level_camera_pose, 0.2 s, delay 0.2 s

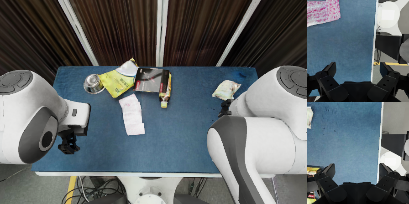R 233 566 148, 1 100 2, -1 2 -100, 85. L -255 615 138, 2 100 -9, 2 -9 -100, 85. Camera 883, 1 92 40, 100 -1 0
R558642287501600502499502400085 L436654284502600491502491400085

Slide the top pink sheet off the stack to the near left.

L456676289501598479501479402085
